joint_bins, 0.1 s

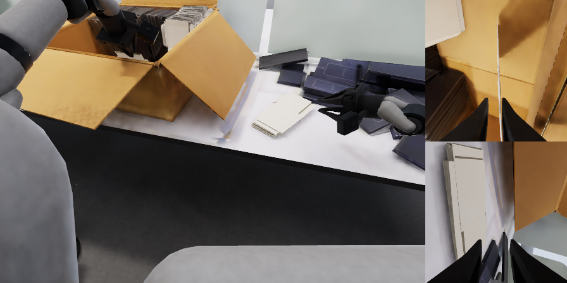R joints -1 67 5 -110 -28 -42 -20, 551 -242 114, 62 67 -40, 27 30 92, 28. L joints -55 44 -24 -79 -30 -8 -78, 676 302 219, 43 -3 -90, -86 30 -42, 13. Torso joints 480. Base. Camera 65 61 471, 70 1 -72, 0 -100 -1

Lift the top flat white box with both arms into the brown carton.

128 128 128 128 128 128 128 82 128 129 128 125 130 129 128 43 128 128 128 128
